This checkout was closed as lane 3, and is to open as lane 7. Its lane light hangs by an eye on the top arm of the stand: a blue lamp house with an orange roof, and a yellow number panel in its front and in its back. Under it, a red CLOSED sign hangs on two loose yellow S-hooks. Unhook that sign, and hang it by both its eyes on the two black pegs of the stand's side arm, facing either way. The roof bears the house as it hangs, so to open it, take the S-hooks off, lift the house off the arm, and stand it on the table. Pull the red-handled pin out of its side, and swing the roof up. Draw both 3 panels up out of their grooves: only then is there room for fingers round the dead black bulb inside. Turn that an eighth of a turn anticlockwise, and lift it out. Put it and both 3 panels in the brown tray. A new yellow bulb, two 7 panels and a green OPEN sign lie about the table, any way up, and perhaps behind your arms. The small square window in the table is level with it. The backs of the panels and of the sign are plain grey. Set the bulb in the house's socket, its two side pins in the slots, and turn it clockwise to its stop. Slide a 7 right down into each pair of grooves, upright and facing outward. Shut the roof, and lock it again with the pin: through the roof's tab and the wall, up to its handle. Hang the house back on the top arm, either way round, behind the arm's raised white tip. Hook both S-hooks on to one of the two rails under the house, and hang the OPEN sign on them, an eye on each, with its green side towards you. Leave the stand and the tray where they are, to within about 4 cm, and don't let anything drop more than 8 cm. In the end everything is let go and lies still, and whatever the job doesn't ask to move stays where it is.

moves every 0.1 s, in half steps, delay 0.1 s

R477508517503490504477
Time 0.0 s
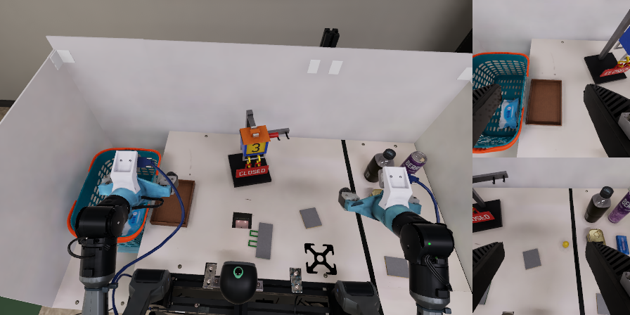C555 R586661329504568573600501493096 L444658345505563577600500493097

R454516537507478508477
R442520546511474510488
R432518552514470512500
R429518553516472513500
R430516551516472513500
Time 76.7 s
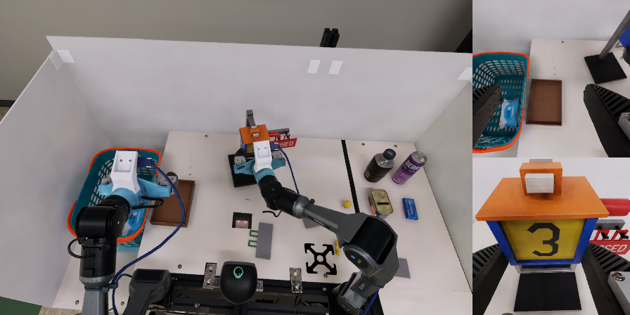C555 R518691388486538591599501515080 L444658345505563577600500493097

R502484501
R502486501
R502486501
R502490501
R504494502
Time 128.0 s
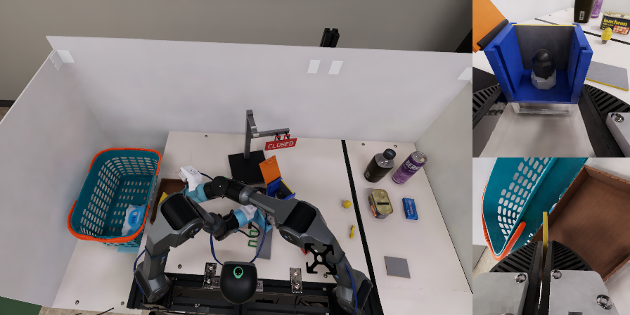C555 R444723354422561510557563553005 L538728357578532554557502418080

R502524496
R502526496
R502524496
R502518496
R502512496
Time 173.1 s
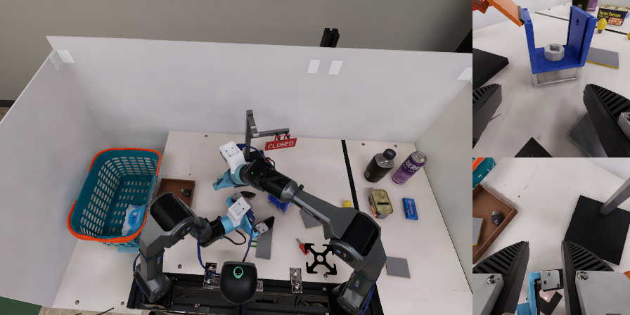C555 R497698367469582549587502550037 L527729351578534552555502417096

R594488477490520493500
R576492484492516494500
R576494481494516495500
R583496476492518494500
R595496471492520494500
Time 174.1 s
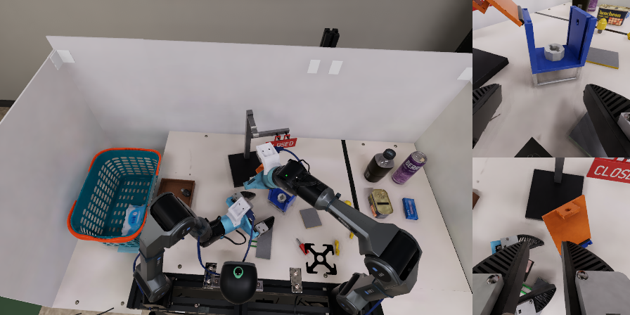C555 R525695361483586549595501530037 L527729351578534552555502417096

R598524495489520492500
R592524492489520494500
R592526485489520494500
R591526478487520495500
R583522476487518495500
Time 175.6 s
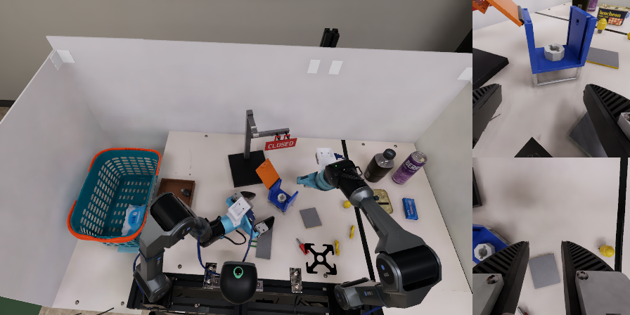C555 R573708361505593537600497494037 L527729351578534552555502417096

R577546491489518503500
R558538492492514503500
R558536488492514503500
R565538484491516504500
R574542480491518504500
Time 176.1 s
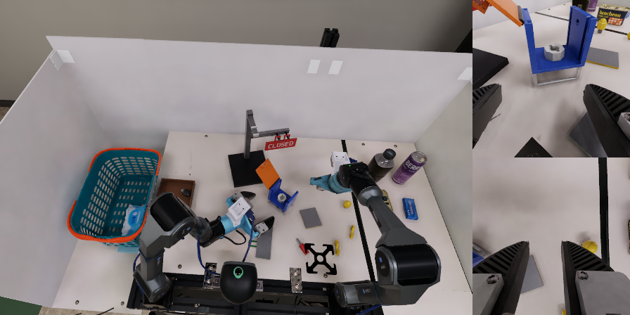C555 R586714360507594533599498484037 L527729351578534552555502417096

R557536482491514504500
R546532481493512505500
R542530481495512506500
R537528481495512504500
R532526483495510504500
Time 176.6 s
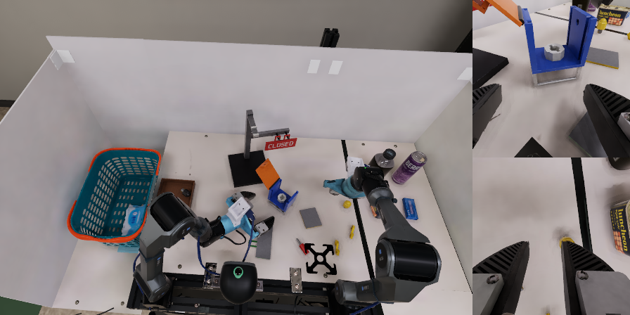C555 R597719357509595529597499474037 L527729351578534552555502417096

R526522484494508503500
R521520486494506503500
R518518487495506504500
R516518486495506504500
R515518488495506504500
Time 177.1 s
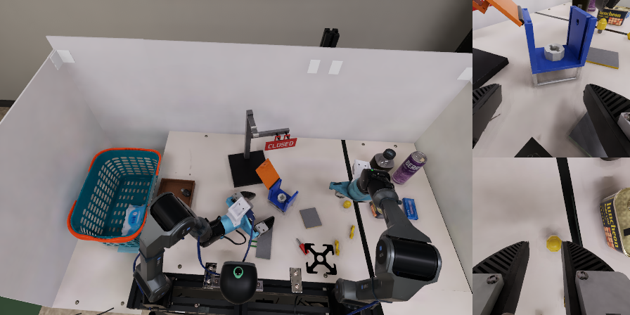C555 R602722355509596528595499470037 L527729351578534552555502417096

R515518488495506504500
R510516489496504503500
R505514491
R502512492
R502510492
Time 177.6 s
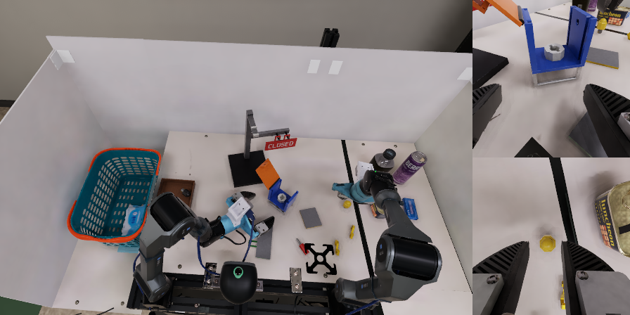C555 R604723354510596527595500468037 L527729351578534552555502417096

R501510494
R501508494
R500506496
R499504497
hold
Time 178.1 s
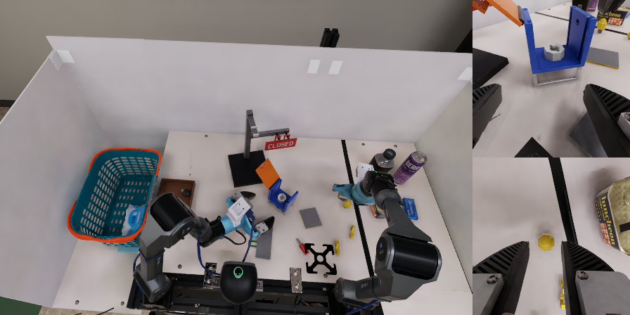C555 R604724353509596526595500468037 L527729351578534552555502417096

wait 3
R502514505
R503526508
R502528510
R503526511
R503522511
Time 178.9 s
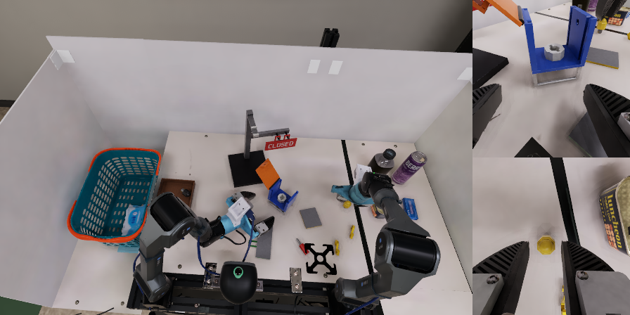C555 R604728354509596525595500468037 L527729351578534552555502417096

R504518509
R503516508
R502510505
R502510505
R502512505
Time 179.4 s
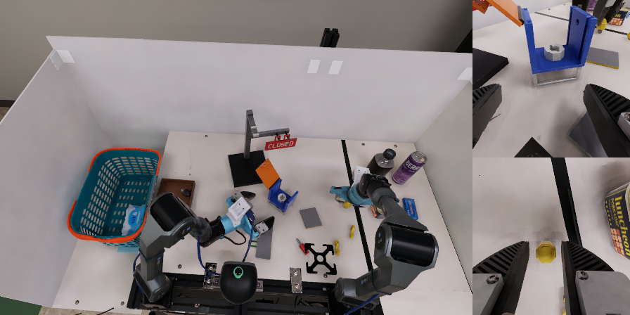C555 R605732355509596525595500468037 L527729351578534552555502417096

R503514506
R502508505
R503504504
R501500503500500500463
R501500503500500500463
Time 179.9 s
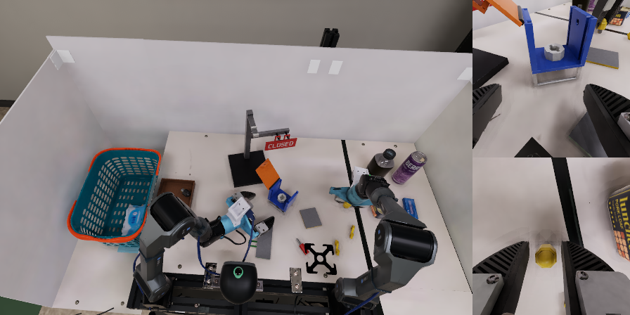C555 R605734355508596525595500468030 L527729351578534552555502417096

R501498503502500501477
R501498503502498501477
R501498503500498500477
hold
hold
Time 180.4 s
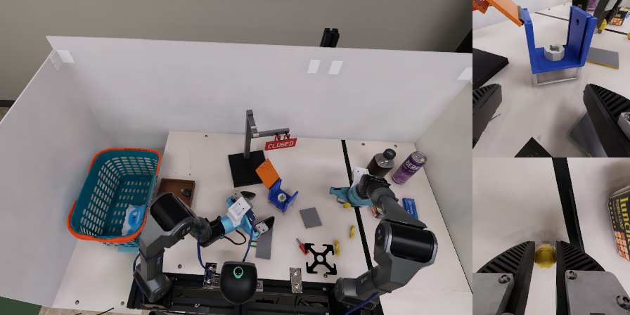C555 R605734355508596525595501468023 L527729351578534552555502417096

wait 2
R498480504
R495458506500496500490
R474440520503482499490
R455426535506470501490
R435420542509458500490
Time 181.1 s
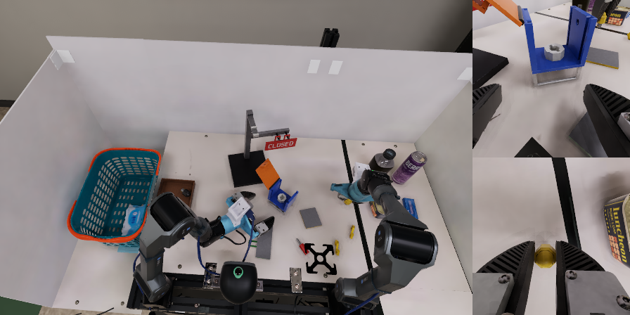C555 R604728358507596526596500472023 L527729351578534552555502417096

R423418543509452500490
R417418538509450500490
R414418534509448500490
R412418526509448500490
R410418520511448501490
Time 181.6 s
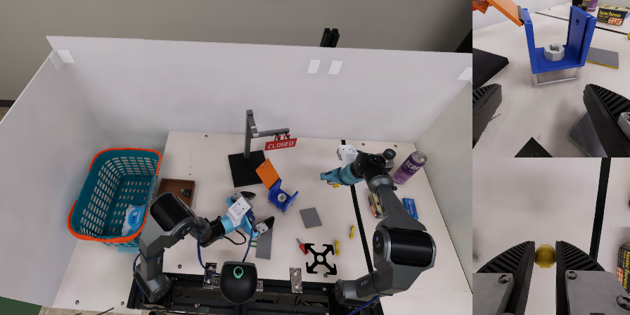C555 R590713368497594533600502505023 L527729351578534552555502417096

R410418512511448501490
R410418507511448501490
R412430499510450503490
R413442493508450502490
R414456484508448502490
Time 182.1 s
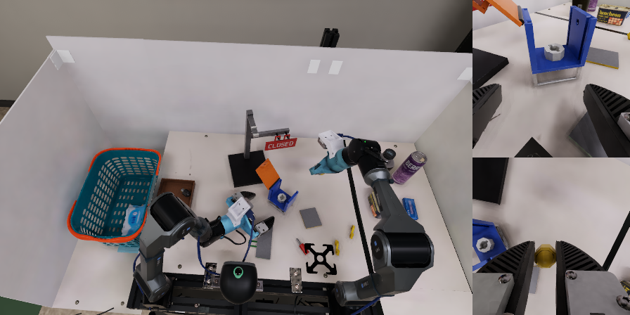C555 R574699372484592535592501539023 L527729351578534552555502417096

R414464479508448502490
R416484474505448503490
R417498472505448503490
R418512466505446503490
R419526460503446504490
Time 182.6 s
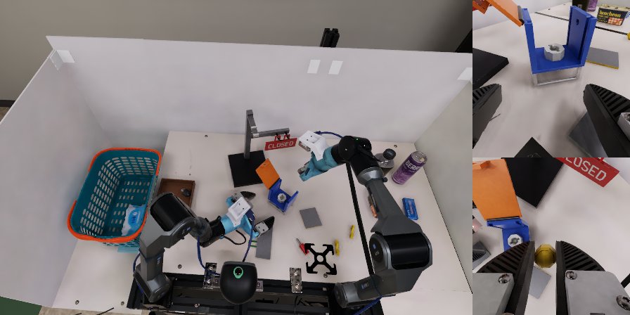C555 R558696369470590531573501568023 L527729351578534552555502417096

R423534457503448504490
R424534460504448505490
R440544468499458497490
R456552477497468489490
R473542486497482489490
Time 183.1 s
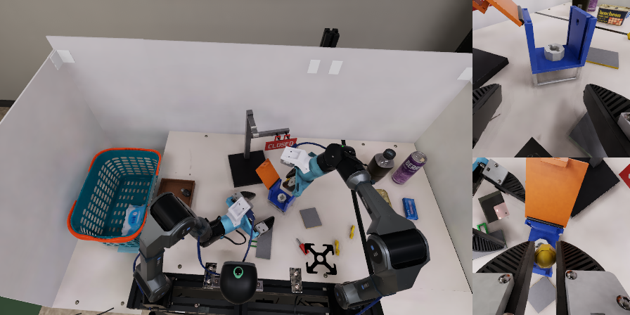C555 R544703362461590518545502589024 L527729351578534552555502417096

R490540493495490484490
R497538496493494483490
R501538498493496483490
R500530500497498485490
R500518500498498490490
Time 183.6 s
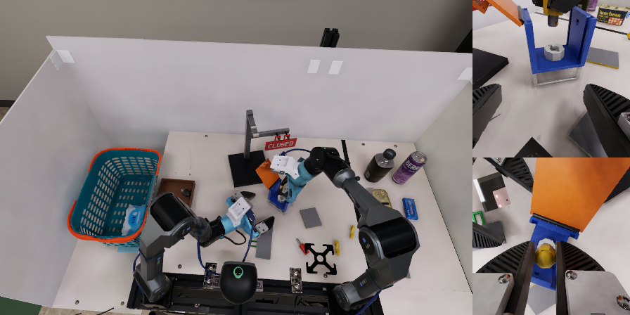C555 R542712360470595511539502592024 L527729351578534552555502417096

R499512502501498494490
R499512502
R496514503502500496490
R497518501
R497520496498498495490
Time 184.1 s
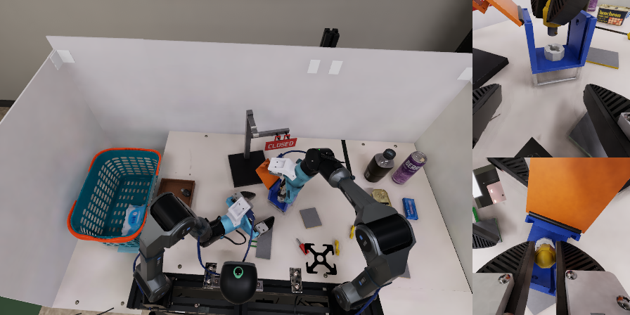C555 R542715361473596510539501592024 L527729351578534552555502417096

R500516496
R500510496
R499504497
R497502496
R497502496
hold
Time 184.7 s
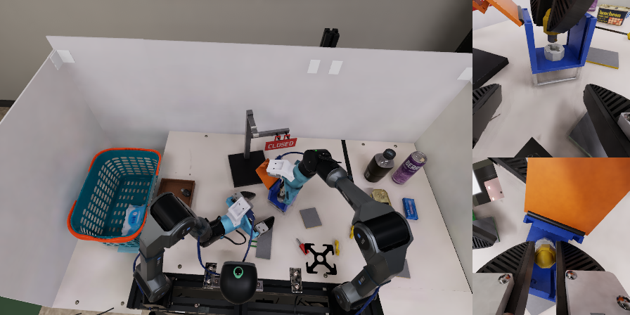C555 R542718361475596509538501593024 L527729351578534552555502417096

hold
hold
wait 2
R501504498
R502510496
R502514496
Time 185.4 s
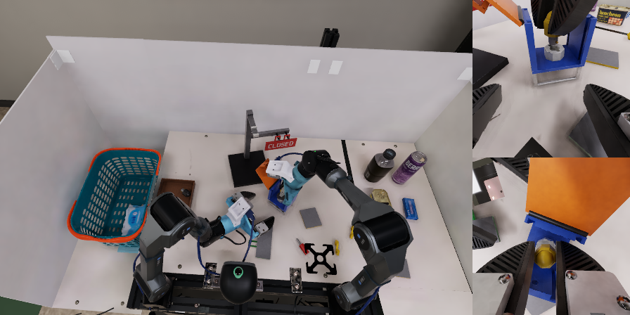C555 R542718360475596509538501593024 L527729351578534552555502417096

R501512498
R500512500
R499512502
R497514501
R498518499
